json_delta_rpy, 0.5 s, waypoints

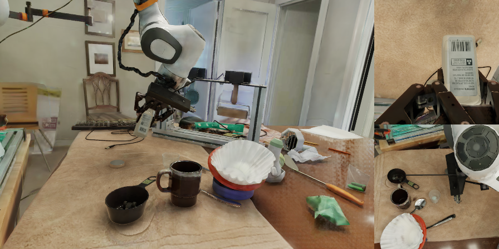R 448 129 110, -28 46 -85, -91 15 38, 44. Camera 209 -652 295, 45 86 -22, 89 -45 7

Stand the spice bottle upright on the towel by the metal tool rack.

{"arm": {"position": {"x": 34.2, "y": 5.3, "z": 13.9}, "rotation": {"roll": 18.9, "pitch": -10.9, "yaw": 14.8}, "grip": 0.04}}
